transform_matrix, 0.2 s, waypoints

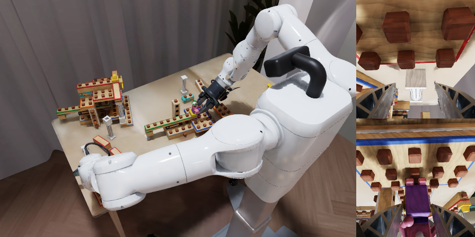R 449 -47 97, 14 68 -71, -97 25 5, 36. L 499 471 37, 70 -5 -71, 8 100 0, 52. Camera -238 542 957, 57 -40 -71, -58 -82 0
right matrix: -0.212 -0.967 0.145 0.449 -0.684 0.252 0.684 -0.047 -0.698 0.046 -0.715 0.097; gripper: 0.036
left matrix: -0.710 0.077 0.700 0.499 0.056 0.997 -0.052 0.471 -0.702 0.002 -0.712 0.037; gripper: 0.052

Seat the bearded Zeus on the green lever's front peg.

right matrix: -0.211 -0.967 0.145 0.449 -0.684 0.252 0.684 -0.047 -0.698 0.045 -0.715 0.096; gripper: 0.001
left matrix: -0.705 0.087 0.704 0.504 0.060 0.996 -0.063 0.471 -0.707 -0.002 -0.708 0.025
